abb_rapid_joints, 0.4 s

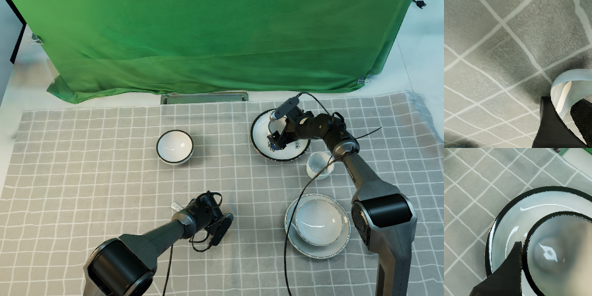R joints 11 130 -100 26 33 -51, 531 -115 67, 42 40 -82, 69 -72 1, 75. L joints -41 106 -57 28 49 66, 281 150 15, 19 28 -94, -82 57 0, 24. Camera 30 37 971, 44 2 -90, 1 -100 -2
T_ROB_R: MoveAbsJ [11.3,129.6,-99.8,26.0,32.5,-50.9], vmax, fine, tool0;
T_ROB_R: g_MoveTo 74.6;
T_ROB_L: MoveAbsJ [-41.0,106.5,-57.3,27.7,48.9,65.7], vmax, fine, tool0;
T_ROB_L: g_MoveTo 24.3;

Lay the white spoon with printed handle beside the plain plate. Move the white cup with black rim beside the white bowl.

T_ROB_R: MoveAbsJ [11.3,128.4,-101.8,24.1,35.3,-48.4], vmax, fine, tool0;
T_ROB_R: g_MoveTo 33.9;
T_ROB_L: MoveAbsJ [-41.0,104.1,-58.9,26.4,52.5,67.8], vmax, fine, tool0;
T_ROB_L: g_MoveTo 0.0;
